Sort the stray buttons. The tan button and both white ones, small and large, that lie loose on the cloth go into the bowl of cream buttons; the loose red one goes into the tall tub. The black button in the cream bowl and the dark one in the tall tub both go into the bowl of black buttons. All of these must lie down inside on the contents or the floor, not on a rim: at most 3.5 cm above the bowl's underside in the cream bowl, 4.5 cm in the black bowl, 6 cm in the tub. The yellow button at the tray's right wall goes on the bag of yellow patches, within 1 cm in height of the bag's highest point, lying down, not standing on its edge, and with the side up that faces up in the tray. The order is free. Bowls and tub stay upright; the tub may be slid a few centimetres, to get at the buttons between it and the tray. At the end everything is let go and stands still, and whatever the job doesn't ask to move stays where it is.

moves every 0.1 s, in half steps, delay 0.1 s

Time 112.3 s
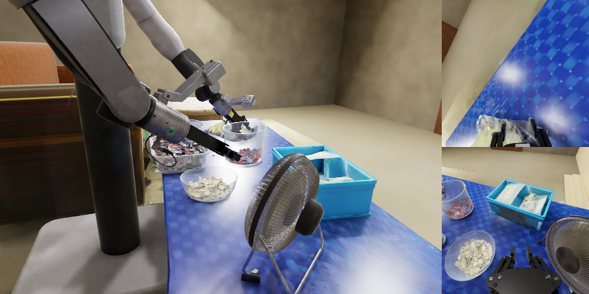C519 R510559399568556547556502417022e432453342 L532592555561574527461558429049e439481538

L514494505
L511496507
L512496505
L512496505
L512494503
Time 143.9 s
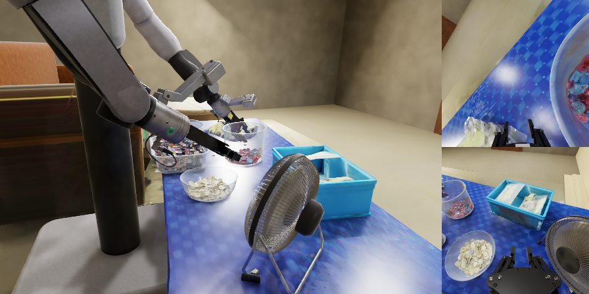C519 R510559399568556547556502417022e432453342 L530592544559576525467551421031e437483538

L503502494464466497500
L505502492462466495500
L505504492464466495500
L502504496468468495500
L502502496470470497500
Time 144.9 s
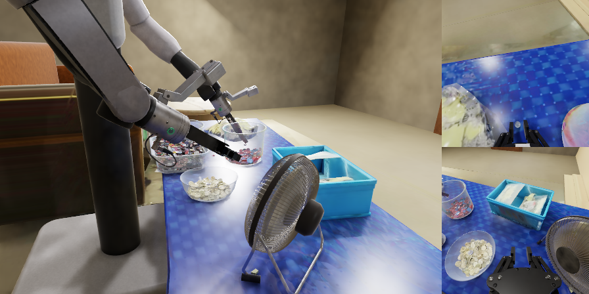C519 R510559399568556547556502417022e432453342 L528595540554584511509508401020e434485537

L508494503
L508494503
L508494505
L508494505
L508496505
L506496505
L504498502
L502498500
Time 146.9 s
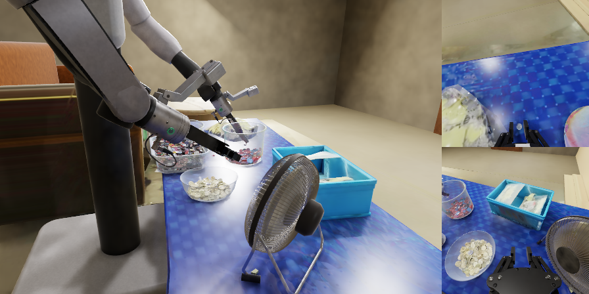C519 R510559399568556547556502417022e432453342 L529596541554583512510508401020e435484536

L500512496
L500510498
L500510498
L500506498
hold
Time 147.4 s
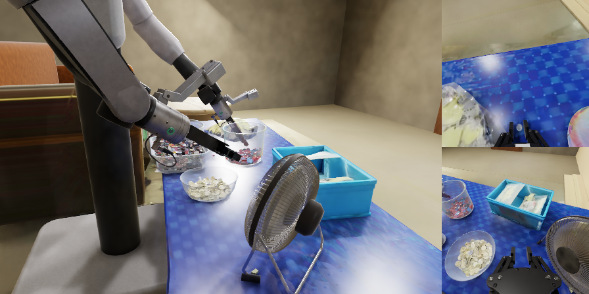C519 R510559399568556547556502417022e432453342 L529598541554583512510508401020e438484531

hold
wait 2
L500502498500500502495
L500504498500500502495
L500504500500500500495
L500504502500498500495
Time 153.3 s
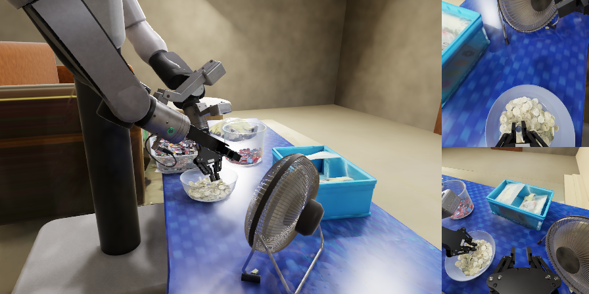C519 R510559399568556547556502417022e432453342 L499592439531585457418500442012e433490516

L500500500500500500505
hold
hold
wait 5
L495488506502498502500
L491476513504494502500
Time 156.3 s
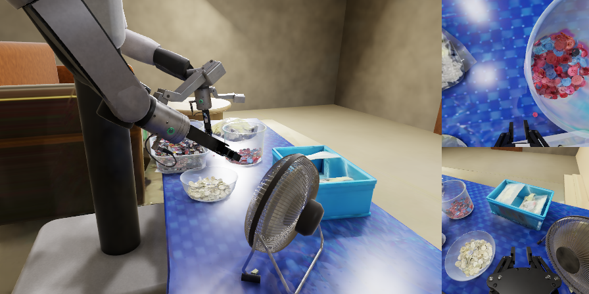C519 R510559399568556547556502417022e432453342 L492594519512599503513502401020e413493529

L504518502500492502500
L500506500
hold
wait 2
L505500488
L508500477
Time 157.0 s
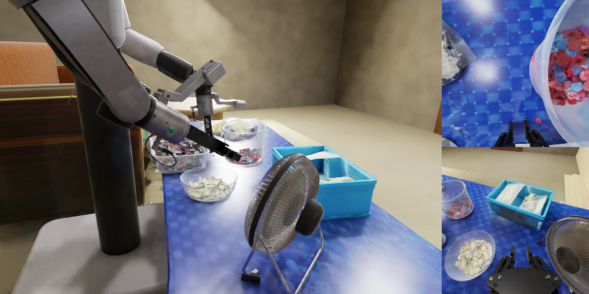C519 R510559399568556547556502417022e432453342 L492598519510599504518502402020e417493526

L513500465
L514500459
L513500463
L511500469
L505500484
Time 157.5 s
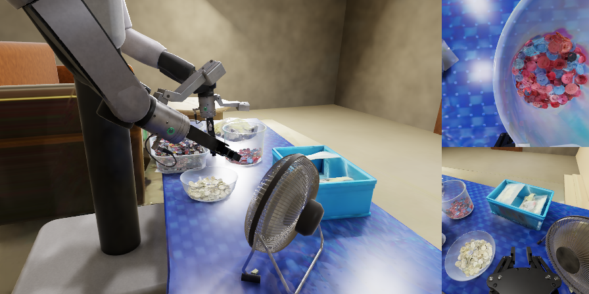C519 R510559399568556547556502417022e432453342 L495598510510599503518502402020e420494521

L503500494e505498509
L500502502e507496515
L501504508
L499506506
L500508502
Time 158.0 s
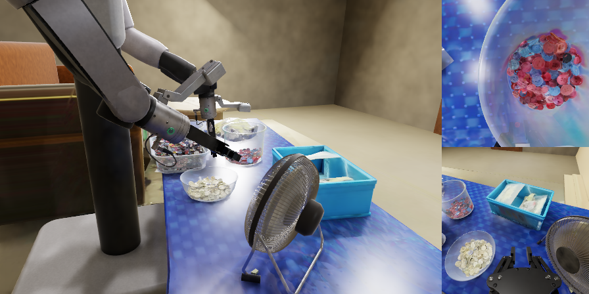C519 R510559399568556547556502417022e432453342 L496599509510599503518502402020e422493521

L500506502502502500495
L500502500502502500495
L500502500500500500495
L500502500500500500495e507496513
L500504502500500500495e509496515
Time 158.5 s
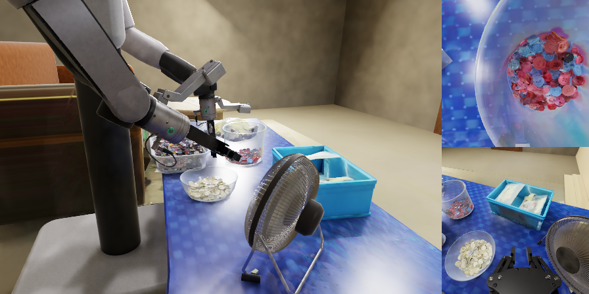C519 R510559399568556547556502417022e432453342 L496600509510599503518501402014e422493521

L501504510504502500495
L499502506502500500495
L498502504502500500495
L496502504502500500495
L496502502502500500495
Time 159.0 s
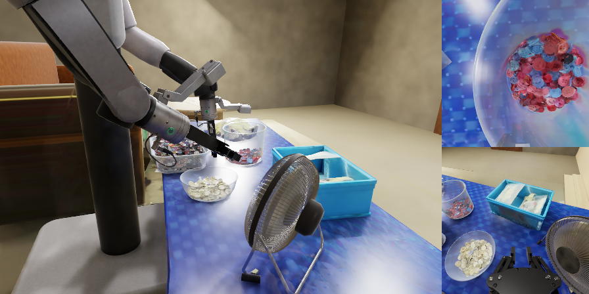C519 R510559399568556547556502417022e432453342 L496600509510599504518502402009e424492523

L496502502500500500508
L496502502
L496502502
L496502502
L496502502
L498502502
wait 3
L498498502
L498492502
L498474502502504500500
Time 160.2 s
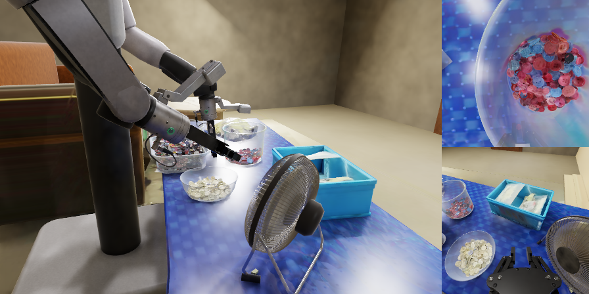C519 R510559399568556547556502417022e432453342 L496600509510599504518502402010e422493524

L502458498500506498500
L504430496499514494500
L504408498499524490500
L506394499497528488500e458490564
L504390500497530488500e467482571
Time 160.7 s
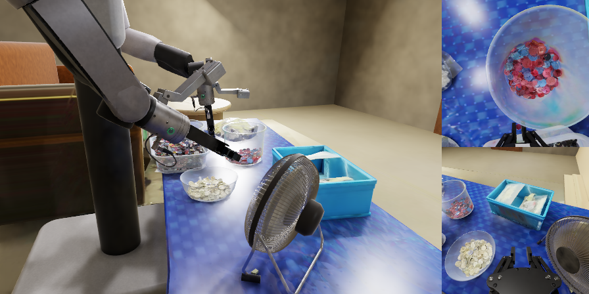C519 R510559399568556547556502417022e432453342 L495584509514599501505501400010e415493530

L520400500499534486500
L531410493499536486500
L557438487499536486500
L580462485497534486500e581450562
L596492485499532486500e604444546
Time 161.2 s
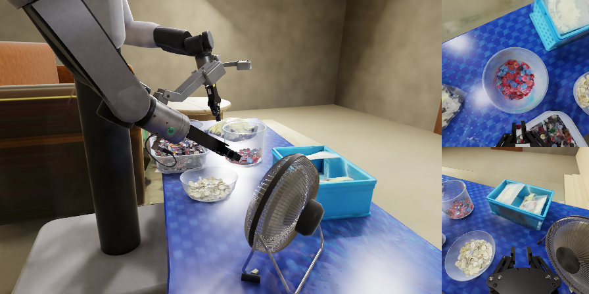C519 R510559399568556547556502417022e432453342 L503564505523597492474498403010e417486545

L605512490501534486500
L585540488499534488500
L567558494499534488500
L532584501499532492500
L516596503499530492500
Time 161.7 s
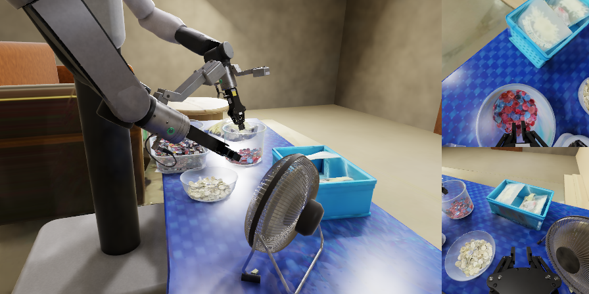C519 R510559399568556547556502417022e432453342 L523574501530593480446499416010e438476548

L502584504498524496500
L500566504498518496500
L504540502500508496500
L500528502
L501512494500502500514
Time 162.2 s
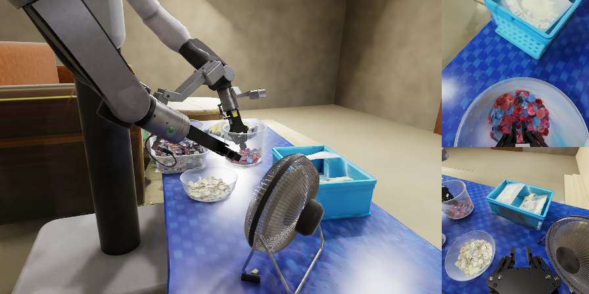C519 R510559399568556547556502417022e432453342 L524591502531591473433501426010e444477539

L500504496500502500514
L502498496500502500509
L502498496
L502496496
L502496496
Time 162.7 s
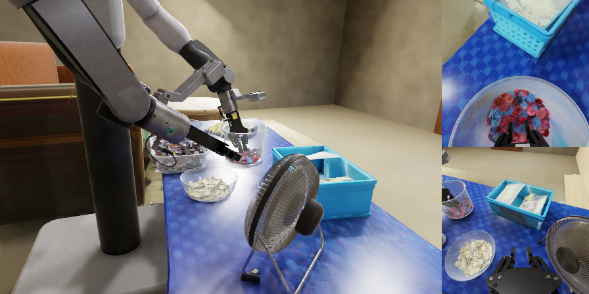C519 R510559399568556547556502417022e432453342 L523592502530592473433500426022e445478537

L504498496
L504498498
L504496496
L504496496
L504496496
L502496496
L502496496
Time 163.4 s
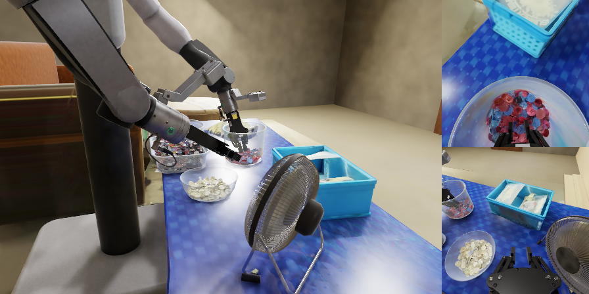C519 R510559399568556547556502417022e432453342 L523592502530592473432500426022e445478537

L504498498
L504498498
L504498498
L504496496
L504496496
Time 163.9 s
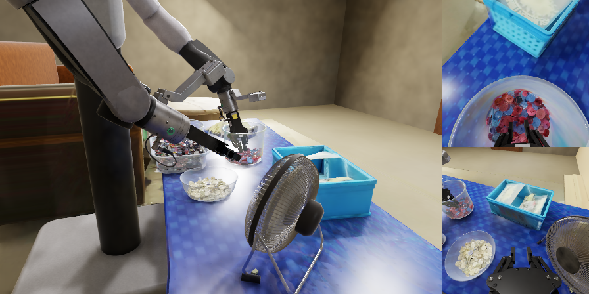C519 R510559399568556547556502417022e432453342 L523592502530592473433500426022e445478537

L504496496
L502496496
L511490487
L520484478
L533474465
L540468459
L538484463503498494500
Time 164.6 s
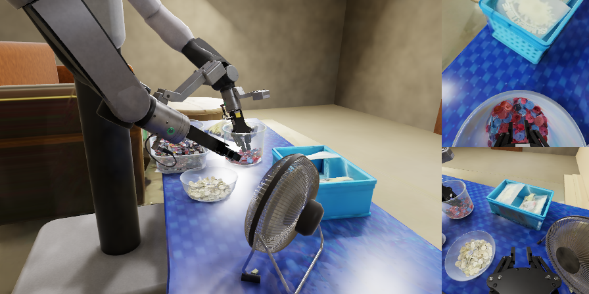C519 R510559399568556547556502417022e432453342 L527589497529592473432500426022e447477534

L531506473505496492500
L518518484505496494500
L511518489
L507516493
L505512492
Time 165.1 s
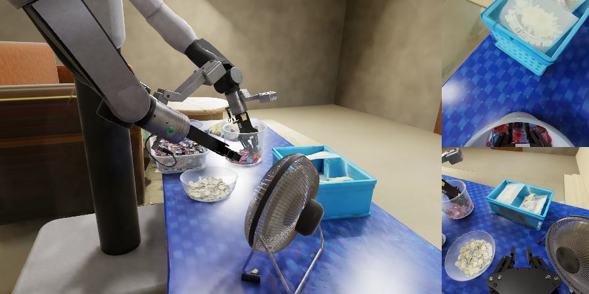C519 R510559399568556547556502417022e432453342 L532591493534591477434505425022e450478525

L503506494500500500495
L503502494500500498495
L503502494500500498495
L502502496500500500495
L502500496500500500495
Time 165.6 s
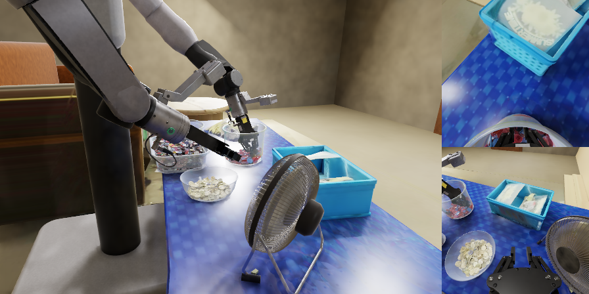C519 R510559399568556547556502417022e432453342 L533593493534591477435505424017e451478521

L502500498500500500495
L502500498500500500495
L500500498500500500495
L500500498500500500508
hold
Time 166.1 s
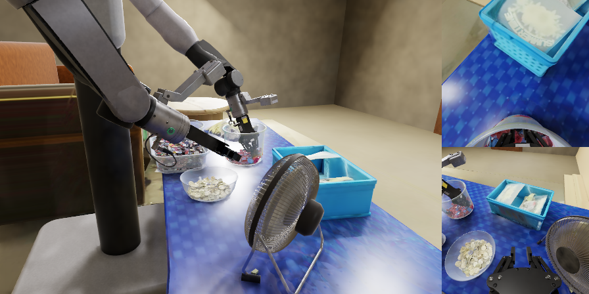C519 R510559399568556547556502417022e432453342 L533593492534591477435505424015e452478520

L500496498
L500492500
L498486502
L496482504
L500488500
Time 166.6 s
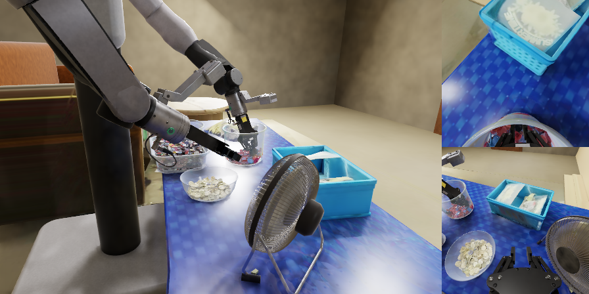C519 R510559399568556547556502417022e432453342 L532592493534591477435505424015e451478523

L502494496
L505496494
L504496496
L504496496
L504496496
L504496496
L504496496
L504496496
L502496496
L502498496
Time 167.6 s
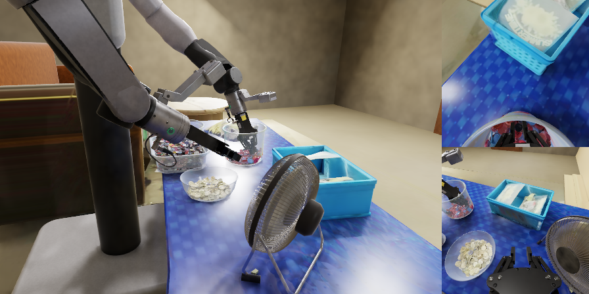C519 R510559399568556547556502417022e432453342 L532591493534591477435505424015e450478526

hold
hold
hold
hold
L496486504
L489472507
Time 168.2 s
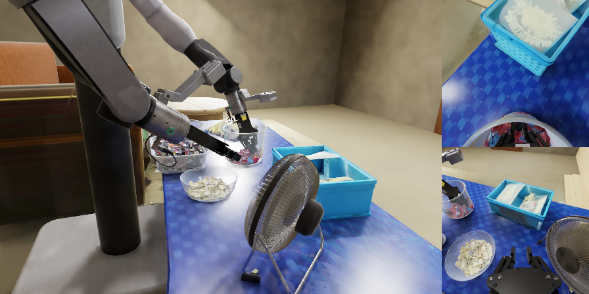C519 R510559399568556547556502417022e432453342 L532590493534591477435505424015e449477528

L480446516500502500500
L474426520498504502500
L470408525
L467400527496502502500
L461414531
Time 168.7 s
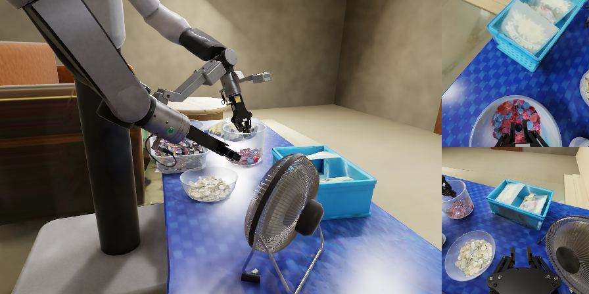C519 R510559399568556547556502417022e432453342 L525574497532592475434503425015e442474547

L458430540496502502500e446480565
L454458546498486502500e433500546
L456478546500470500500
L437504554500460502500
L427520570498452502500
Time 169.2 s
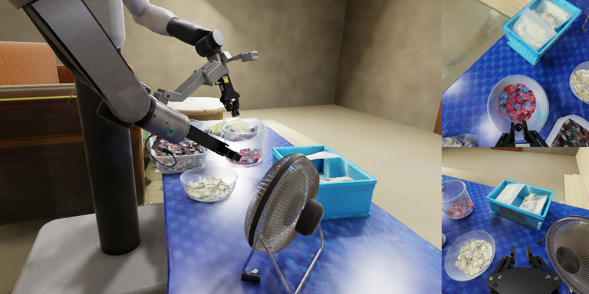C519 R510559399568556547556502417022e432453342 L515561508535591478445501417015e426472561

L418534579498450502500
L421536577500450502500
L419538577500450502500e405518489
L421536577500452502500e409514486
L419538577498450504500
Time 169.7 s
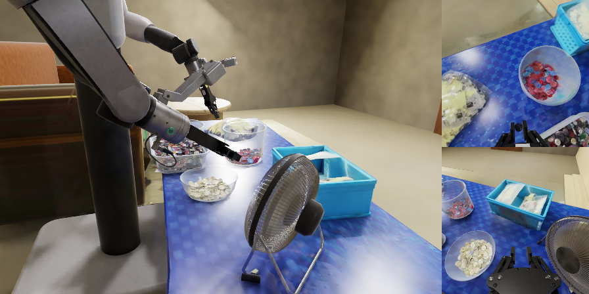C519 R510559399568556547556502417022e432453342 L498568529542591496488501401015e403476562

L421536577500450502500
L420534579500452502500
L421534577500452502500
L424534579502452502500e446502479
L425536575500454502500e450504473
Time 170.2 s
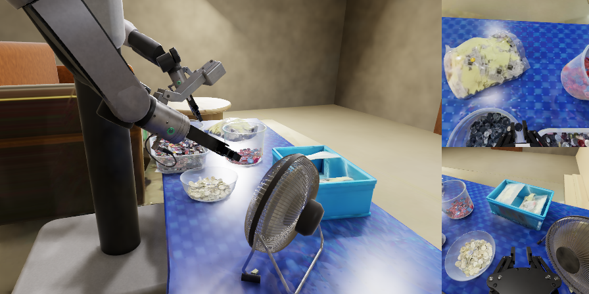C519 R510559399568556547556502417022e432453342 L480576549539591514533500406015e387476559

L441542553498464502500
L456546538500476502500
L478552516500488502500
L489558505
L498544498
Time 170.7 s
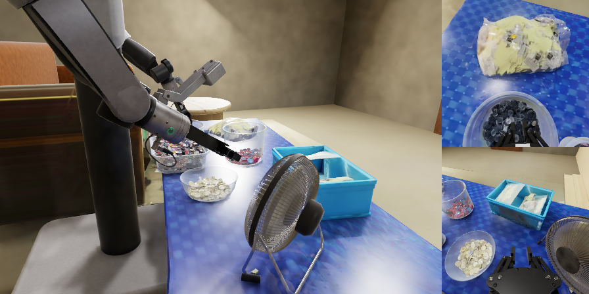C519 R510559399568556547556502417022e432453342 L469587560534591522554500416015e382479553

L498530498
L500514498500502500514
L498504498500502500507
hold
hold
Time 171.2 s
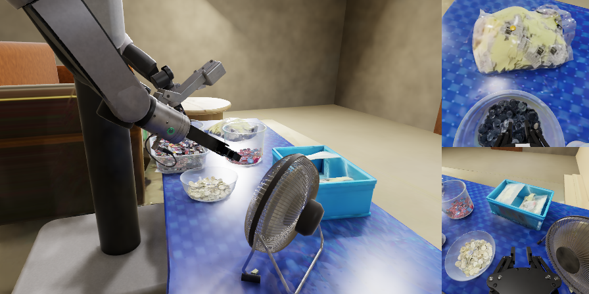C519 R510559399568556547556502417022e432453342 L469592560534591522554500416023e384481551

hold
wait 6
L498488500
L498474500500500502500
L494446499497498506500
L492424499495500506500
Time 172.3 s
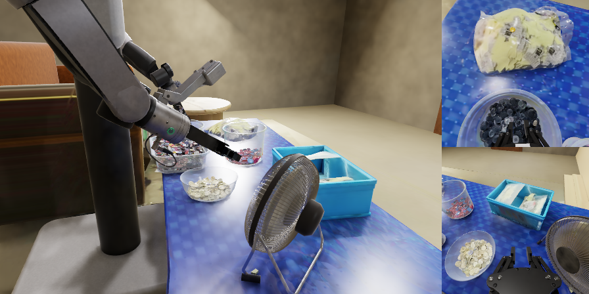C519 R510559399568556547556502417022e432453342 L468588559533592522554501416022e383479553

L494416499498502504500
L492416501498500504500
L496436500
L498456502500500502500e484490501
L496482500e491500493
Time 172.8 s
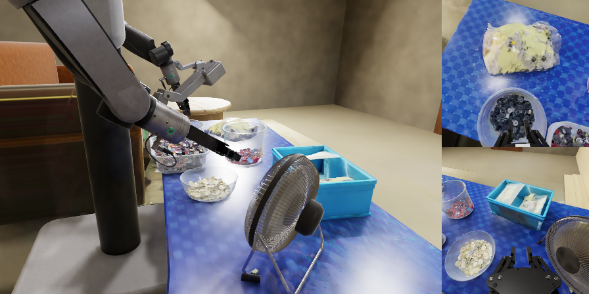C519 R510559399568556547556502417022e432453342 L466570559529594519554500416022e377472559

L500494498
hold
hold
hold
hold
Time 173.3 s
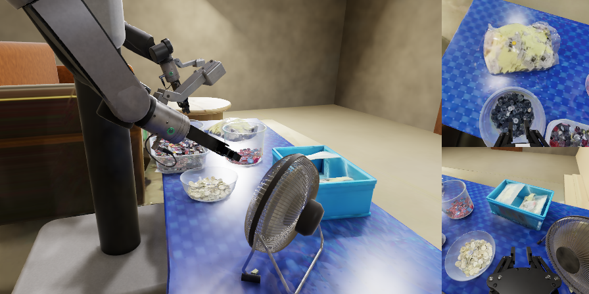C519 R510559399568556547556502417022e432453342 L466568559529594519554501416022e376472558

hold
hold
hold
hold
hold
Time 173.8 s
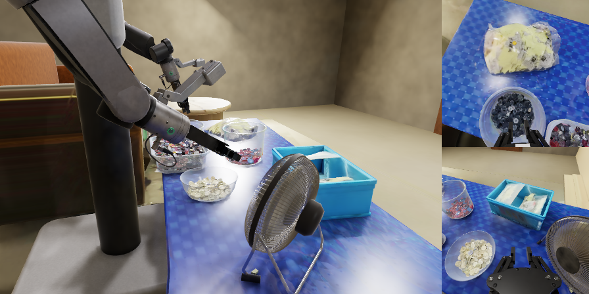C519 R510559399568556547556502417022e432453342 L466568559529594519554501416022e376472558

hold
hold
hold
hold
hold
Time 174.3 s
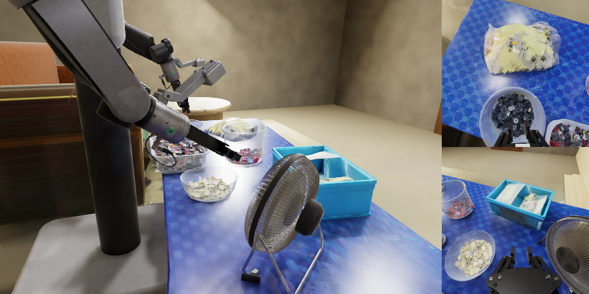C519 R510559399568556547556502417022e432453342 L466568559529594519554501416022e376472558

done
